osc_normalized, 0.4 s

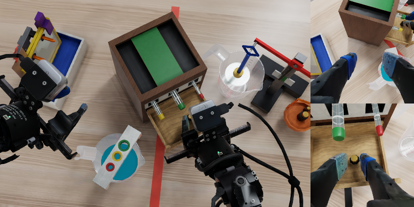R 331 -57 90, 70 40 -60, 50 -87 1, 17. L 296 142 230, 58 -46 -67, -61 -79 1, 35. Camera 132 -12 818, 28 4 -96, 13 -99 0

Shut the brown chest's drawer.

[-0.145, -0.075, 0.145, 0.044, -0.082, 0.049, 0.67, 0.000, 0.000, 0.000, 0.000, 0.000, 0.000, 0.24]
